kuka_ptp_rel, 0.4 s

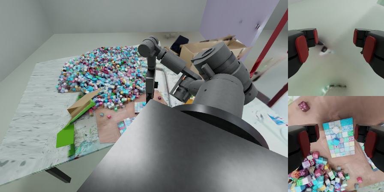R joints 130 -53 76 82 41 -115 -16, 426 -641 68, 0 0 -100, -39 92 0, 106. L joints -82 -90 107 -97 22 45 -27, 709 426 -12, 75 2 -67, 0 -100 -3, 106. Torso joints 553. Base. Head -59 46. Camera 106 -48 816, 37 -59 -71, -85 -53 -1

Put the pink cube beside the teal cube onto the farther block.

R: PTP_REL {A1 1.93, A2 0.44, A3 0.06, A4 0.74, A5 0.84, A6 -2.37, A7 0.51}
R: GRIP(105.9)
